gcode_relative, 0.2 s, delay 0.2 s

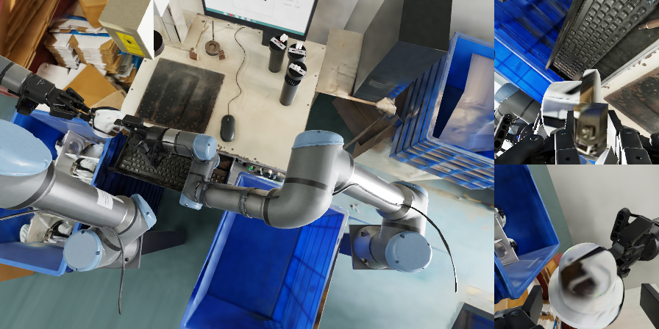R 372 412 212, 22 96 -17, 36 8 93, 88. L 427 527 219, -29 -72 -64, 85 11 -51, 31. Camera 70 2 979, 24 0 -97, 1 -100 0

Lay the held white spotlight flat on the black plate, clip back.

T1 G91 G1 X5.1 Y22.4 Z-3.9 A0.1 B0.3 C0.0 S87.6
T2 G91 G1 X0.0 Y0.0 Z0.0 A0.0 B0.0 C0.0 S0.5
